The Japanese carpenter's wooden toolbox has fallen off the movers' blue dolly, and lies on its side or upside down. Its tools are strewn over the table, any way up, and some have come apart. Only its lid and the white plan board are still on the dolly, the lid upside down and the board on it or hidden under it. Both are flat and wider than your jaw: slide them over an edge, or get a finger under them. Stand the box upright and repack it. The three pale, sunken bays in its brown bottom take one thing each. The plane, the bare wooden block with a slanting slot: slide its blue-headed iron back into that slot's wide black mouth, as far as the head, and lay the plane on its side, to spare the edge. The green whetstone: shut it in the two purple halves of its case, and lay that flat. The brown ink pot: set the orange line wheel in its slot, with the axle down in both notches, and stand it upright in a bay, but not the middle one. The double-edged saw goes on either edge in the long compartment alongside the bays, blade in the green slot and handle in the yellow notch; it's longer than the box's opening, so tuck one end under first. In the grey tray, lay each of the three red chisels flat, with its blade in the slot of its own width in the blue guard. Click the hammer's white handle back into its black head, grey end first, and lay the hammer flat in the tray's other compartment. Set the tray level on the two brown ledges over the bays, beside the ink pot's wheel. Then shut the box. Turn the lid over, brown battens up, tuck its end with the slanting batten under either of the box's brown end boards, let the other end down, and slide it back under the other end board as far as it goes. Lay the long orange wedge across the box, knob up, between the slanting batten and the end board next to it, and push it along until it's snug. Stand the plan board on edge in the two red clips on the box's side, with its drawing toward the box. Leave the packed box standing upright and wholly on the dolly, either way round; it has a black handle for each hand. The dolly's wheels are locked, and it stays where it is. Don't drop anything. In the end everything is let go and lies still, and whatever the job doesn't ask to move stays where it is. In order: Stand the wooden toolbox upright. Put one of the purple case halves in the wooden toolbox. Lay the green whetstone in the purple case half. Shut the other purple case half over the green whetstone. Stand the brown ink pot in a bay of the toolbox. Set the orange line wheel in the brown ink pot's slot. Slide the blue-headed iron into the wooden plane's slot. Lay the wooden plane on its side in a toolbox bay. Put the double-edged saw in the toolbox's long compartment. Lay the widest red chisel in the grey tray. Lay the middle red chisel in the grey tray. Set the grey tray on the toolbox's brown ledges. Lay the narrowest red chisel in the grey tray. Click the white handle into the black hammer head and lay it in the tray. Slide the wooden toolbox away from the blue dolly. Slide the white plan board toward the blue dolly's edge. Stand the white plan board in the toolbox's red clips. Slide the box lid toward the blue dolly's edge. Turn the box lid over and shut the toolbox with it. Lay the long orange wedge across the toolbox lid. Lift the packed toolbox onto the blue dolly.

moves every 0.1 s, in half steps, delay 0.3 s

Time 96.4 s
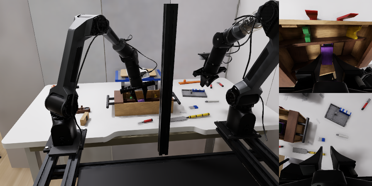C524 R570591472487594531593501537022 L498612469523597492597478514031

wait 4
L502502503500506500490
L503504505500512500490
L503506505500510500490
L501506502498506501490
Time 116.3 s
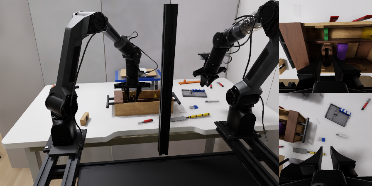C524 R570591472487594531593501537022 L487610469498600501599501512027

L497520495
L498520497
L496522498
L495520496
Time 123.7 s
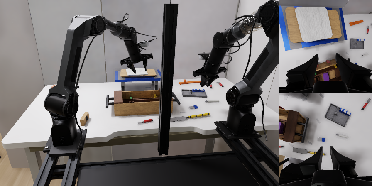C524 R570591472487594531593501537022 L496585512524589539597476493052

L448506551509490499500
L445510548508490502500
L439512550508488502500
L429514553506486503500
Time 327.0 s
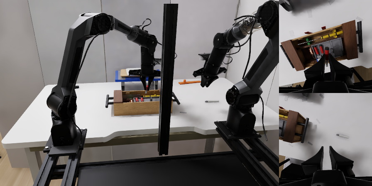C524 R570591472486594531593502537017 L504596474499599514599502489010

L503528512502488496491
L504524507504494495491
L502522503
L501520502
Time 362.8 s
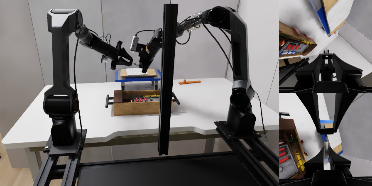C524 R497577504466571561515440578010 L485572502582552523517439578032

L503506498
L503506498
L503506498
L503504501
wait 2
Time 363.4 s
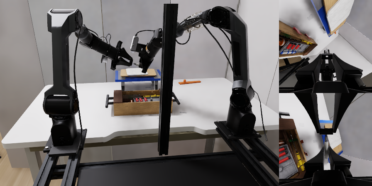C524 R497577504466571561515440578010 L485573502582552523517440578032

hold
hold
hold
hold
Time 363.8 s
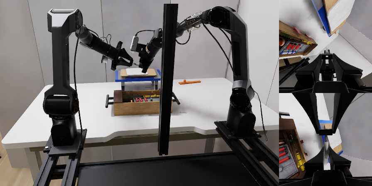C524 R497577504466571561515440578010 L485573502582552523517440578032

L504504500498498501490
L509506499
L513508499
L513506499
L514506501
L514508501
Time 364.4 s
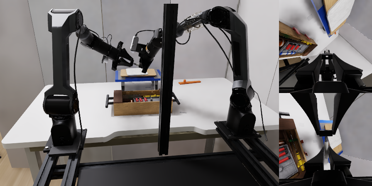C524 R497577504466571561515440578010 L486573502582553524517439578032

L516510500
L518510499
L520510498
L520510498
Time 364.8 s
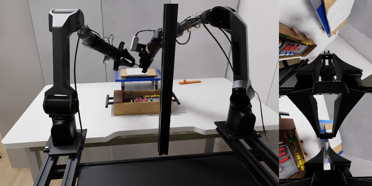C524 R497577504466571561515440578010 L488574502581553525516439577032

L516508495496504498490
L513508495496504498490
L509506495
L509504495
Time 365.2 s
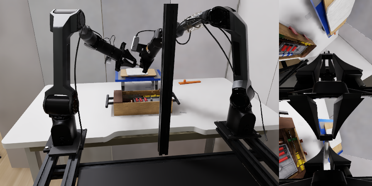C524 R497577504467572561515440578010 L490575503581553526515439578032

L507504496
L506504494
L504502495
L504502495
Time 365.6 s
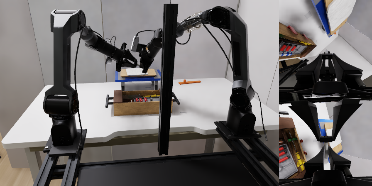C524 R497577504467572561515440578010 L490575503581553525515439578032

L504502495
L502502496
L502500496
L502500496
L502500496
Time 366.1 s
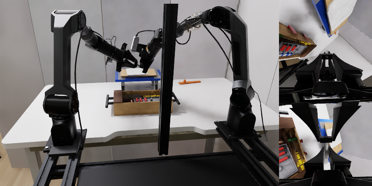C524 R497577504467572561515440578010 L491575503581553525516440578032

L502500496
L502500496
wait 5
L505502497
L511504498
L513506499
L518506499
L515506498
R496498500 L513504499
R496496500 L512504497
R496496500 L512504497
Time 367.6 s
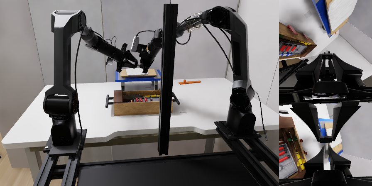C524 R498577504467572561515440578010 L491576503582553524516440578032

R496498500 L512504497
R496498500 L512504497
R496496500 L511504498
R495498499 L510504497
R495498499 L510504497
R495498499 L495498496498500501514
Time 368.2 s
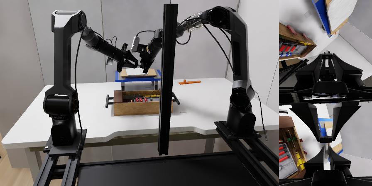C524 R498577504468572561515440578010 L491576503581553524516440578032

R495498499 L481494495498500501512
R495498499 L483494494498500501509
R510506501 L475496505
R517508506497506495490 L475498512504494502500
R517508506497506495490 L475498512504492502500
R515508503497504495490 L469494511504492502500
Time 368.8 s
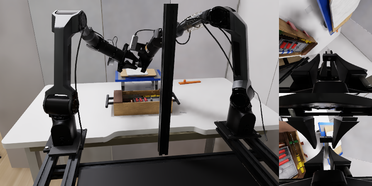C524 R495576504463570561515439578010 L493575500583552520518441579042

R513506502 L467492510504492502500
R508506502 L463486508504494502500
R505504501 L461484504504496502500
L467486503504496502500
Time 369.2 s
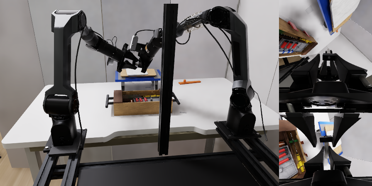C524 R496576504464571561514439578010 L492575500583552520517441579042

L468486505502494503500
L471488505502494503500
L468486505502494503500
L469486506504494502500
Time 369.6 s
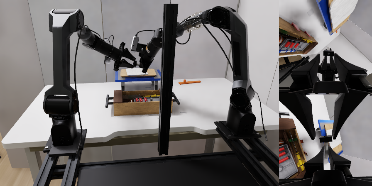C524 R497577504466572561515440579010 L488573500583552520517441579042

L469486506504494502500
L471488505504494502500
L474490508504494502500
L479492508503494501500
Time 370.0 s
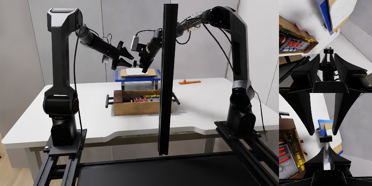C524 R497577504466572561515440579010 L486572499583552520518441579042

L483494510503494501500
L483496510504494502500
L484496512504492502500
L484494512504492502500
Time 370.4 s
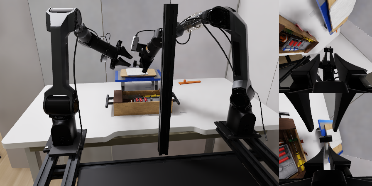C524 R497577504466572561515440579010 L485571498583552520518441579042

L485496511504494502500
L490498510502494503500
L493502508
L496502505
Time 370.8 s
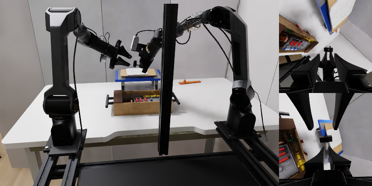C524 R497577504466572561515440579010 L484571499583552521517441579042

hold
hold
hold
L515506505
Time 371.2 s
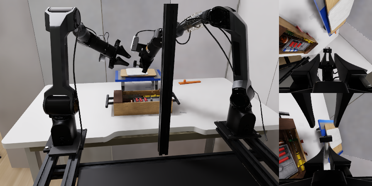C524 R497577504466572561515440579010 L483571500582553523516441579042

L527510507
L533514509
L530512508
L527512510
L522510510
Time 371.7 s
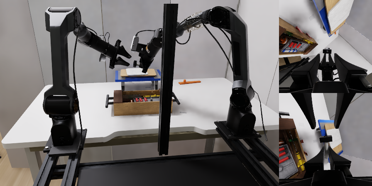C524 R497577504466572561515440579010 L484571500581554524517440579042

L522510510
L522510510
L524510509
L524510509
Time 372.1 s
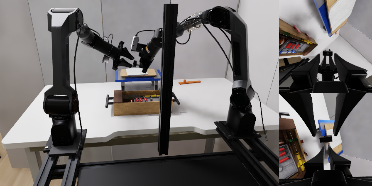C524 R497577504466572561515440579010 L487573501581554524517441579042

L518508508
L513506506
L510502506
L510502506
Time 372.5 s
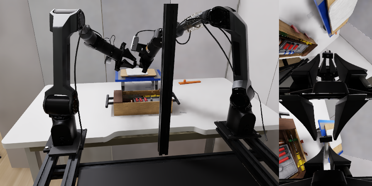C524 R497577504466572561515440579010 L489575502581554524516441579042

L509502504
L509502504
L506502503
L504500502
hold
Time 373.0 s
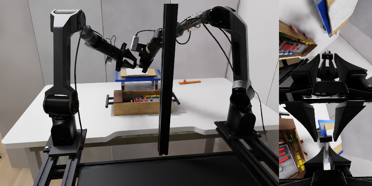C524 R497577504466572561515440579010 L490575502581554524516441579042

L502500499500500500460
L502500499500500500460
L500500500500500500468
L500500500500500500468
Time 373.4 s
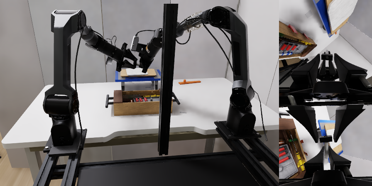C524 R497577504466572561515440579010 L491575502581553524516441579037

L500500500500500500468
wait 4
L504502500
L510504501
L511504503
L515506503
L517506502
L516506500
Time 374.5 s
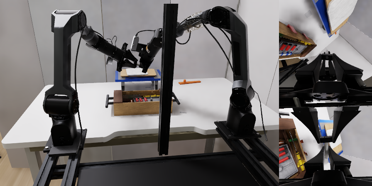C524 R497577504466572561515440579010 L491575503581553524516440579032

R494498497 L518508499
R493498495 L521508500
R491496496 L519508501
R488496495 L522508501
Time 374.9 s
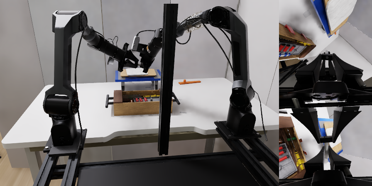C524 R498577505467572561515440579010 L493576504581553525516440578032

R487494494 L524508502
R487494494 L523508500
R484492493 L521506500
R482490492503496505490 L518504499
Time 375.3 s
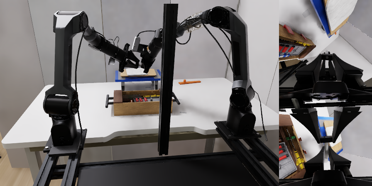C524 R500578505469573561516440579010 L494576504581554524516440578032

R482490492503496505490 L517504497
R482490492503496505490 L517504497
R479490491503494505490 L517504497
R479490491503494505490 L517504497
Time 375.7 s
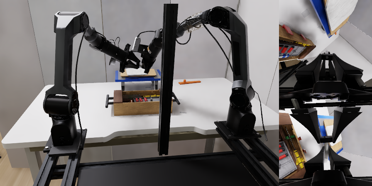C524 R500578506470573561516440579010 L495577504581554524517440578032

R479490491503494505490 L517504497
R479490491503494505490 L517504497
R479490491503494505490 L506500494
R479490491502494503490 L496498493
R479490491502494503490 L490494490
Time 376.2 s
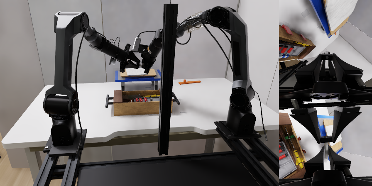C524 R500578506470573562516440578010 L495577505581554525516440578032

R482490492502494503490 L484492488
R483490494502496503490 L482492489
R489492497 L483490491
R495494499 L484492493
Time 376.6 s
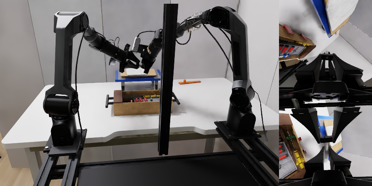C524 R500578505469573562516440578010 L494577504581553524516440579032

L484492493
L482494492
R506502503 L482494492
R509504504 L487496494
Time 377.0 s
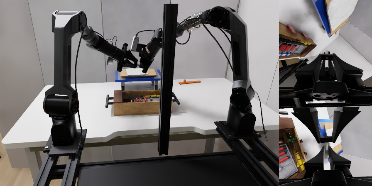C524 R497577504467572562515440578010 L492575503581553523516441579032

R510504506 L490496494
R513504506 L493496495
R512504505 L493498495
R512504505 L493498495
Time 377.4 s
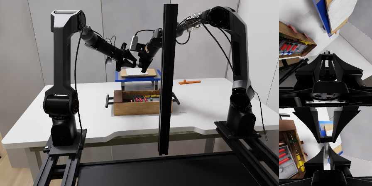C524 R496576504465571561515440578010 L490575502582553523516441579032

R512504505 L493498495
R512504505 L494498497
R510504506 L496498498
R510504506 L496500498
R509504504
R508504502
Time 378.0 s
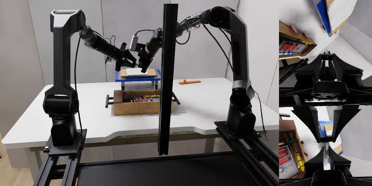C524 R496576504465571561515440578010 L490575502581553524516440579032

R507504500
R505504501
R503502501
R503502501
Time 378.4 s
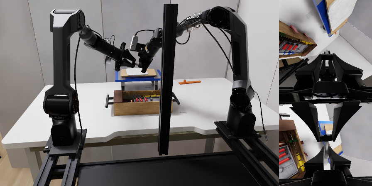C524 R496576504466571561515440578010 L489574502581553524516440579032

hold
hold
hold
L509502499501502502490
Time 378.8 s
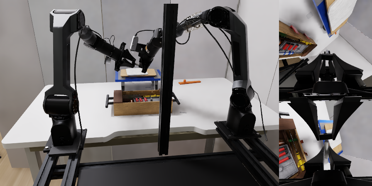C524 R497577504466571561515440578010 L489575502581553524516440579032

L513502499499504503490
L517504502498504504490
L517504502
L522506501498504504490
L524508502498504504490
R497498499 L524506502
R495496499 L526506501498504501490
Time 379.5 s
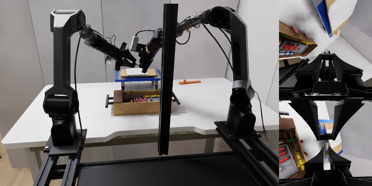C524 R497577504467572561515440578010 L490575502580555523518441579032

R495496499 L530508499498506501490
R495496499 L528508500
R495496499 L528508500
R495496499 L528508500498504501490
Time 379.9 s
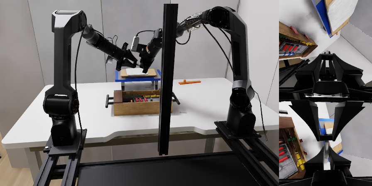C524 R498577504468572561515440578010 L491575503579557522520442579032

R495496499 L528508500
R492496498 L531510501497504502490
R489496497 L534510499497506502490
R488496495 L534510499498506501490
